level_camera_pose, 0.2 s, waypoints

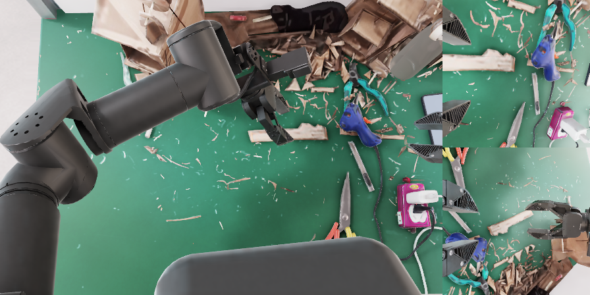R 363 650 158, -61 76 22, 33 0 94, 39. L 148 802 212, 55 79 -27, 1 -33 -94, 77. Camera 870, 0 98 20, 100 0 0
R591663290439576522533500594039 L537701303555579473501467406077

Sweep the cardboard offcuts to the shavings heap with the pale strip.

R591663290439576522533500594040 L536698303556579474501468405078
